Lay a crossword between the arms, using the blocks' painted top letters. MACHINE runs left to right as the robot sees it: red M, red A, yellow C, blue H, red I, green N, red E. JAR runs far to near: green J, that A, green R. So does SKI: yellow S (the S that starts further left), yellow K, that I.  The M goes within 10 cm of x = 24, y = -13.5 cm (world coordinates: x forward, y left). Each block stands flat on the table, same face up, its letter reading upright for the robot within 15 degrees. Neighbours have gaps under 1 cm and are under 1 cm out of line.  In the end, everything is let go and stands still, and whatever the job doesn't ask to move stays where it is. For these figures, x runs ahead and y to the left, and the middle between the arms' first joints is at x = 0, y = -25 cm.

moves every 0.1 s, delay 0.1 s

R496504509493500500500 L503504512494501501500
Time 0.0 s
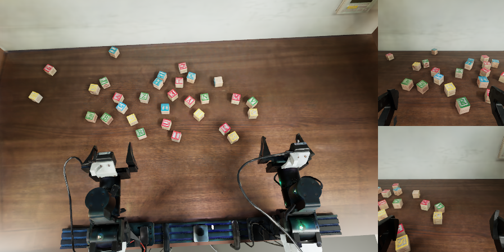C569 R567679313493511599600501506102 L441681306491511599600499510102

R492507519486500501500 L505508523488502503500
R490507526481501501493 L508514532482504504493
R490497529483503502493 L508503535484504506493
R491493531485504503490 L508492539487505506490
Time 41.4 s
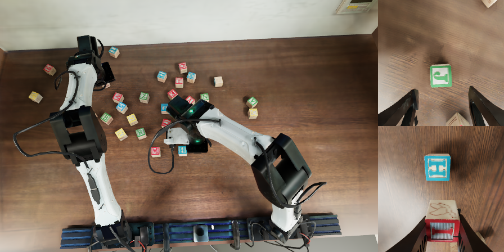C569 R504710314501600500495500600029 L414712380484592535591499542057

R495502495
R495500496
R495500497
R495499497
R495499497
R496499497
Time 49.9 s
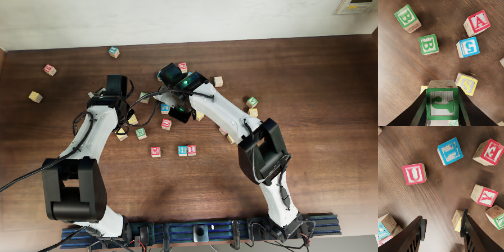C569 R491704344487598516542491590042 L435704334472592527569500573030

R496496534503516508500 L517498455502488501490
R496496534502516508500 L517499456503488501490
R497496535502516508500 L517500456503487501490
R498497533502516508500 L515500458503487501490
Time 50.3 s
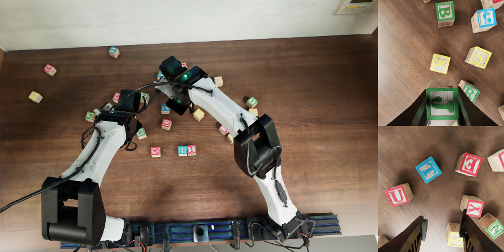C569 R489705353483596521556492583041 L442704320469592523561500579030

R499497529502516508500 L512500463503487501490
R500495523502513507500 L506500474503490501490
R498498521502512507500 L501505482503491501490
R496501521503511507500 L498510486501492501490
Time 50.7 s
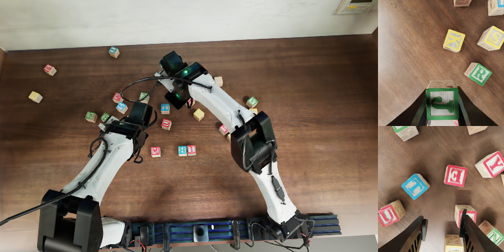C569 R488706358481595523564495577041 L446704313467592522554499584030

R496504521503511506500 L498512487501493501490
R499504517501509505500 L499510490501495501490
R500503516501508504500 L499511489499496502490
R499500517502507505500 L499511489499497502490
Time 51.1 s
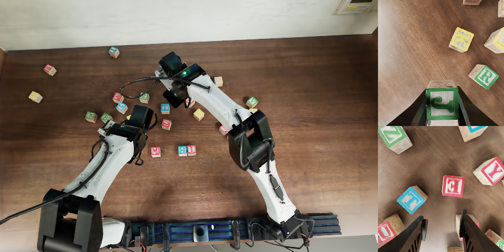C569 R486710360479595525569497572041 L445707311466592520548498588030

R499498518503507505500 L499512489499497502490
R499498517503507505500 L499512489498497502490
R500500517503507504500 L499513489498497502490
R502501515502507504500 L499511490498498502490
